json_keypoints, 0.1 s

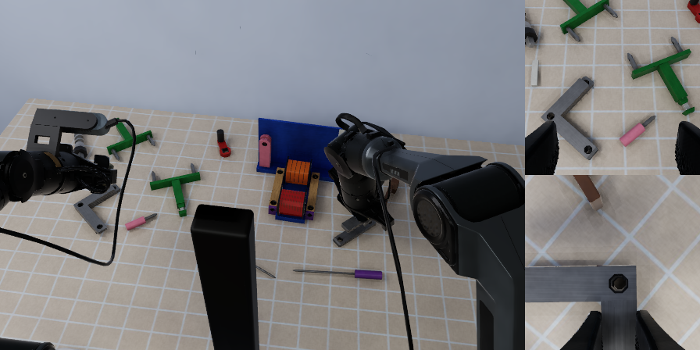R 387 -150 48, 23 -20 -95, -73 -69 -3, 20. L 288 297 203, 71 1 -70, 2 -100 0, 63. Camera -191 -49 766, 67 10 -74, 15 -99 0
{"right": {"points": [359.7, -125.6, 162.0, 401.3, -136.5, 48.2, 372.2, -163.8, 47.2]}, "left": {"points": [202.5, 296.1, 286.8, 288.8, 255.9, 202.8, 287.5, 339.0, 202.8]}}

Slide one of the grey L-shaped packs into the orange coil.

{"right": {"points": [375.0, -129.2, 195.0, 412.2, -137.0, 80.4, 395.7, -159.1, 79.8]}, "left": {"points": [202.4, 296.1, 286.8, 288.6, 255.6, 202.7, 287.4, 339.2, 202.8]}}
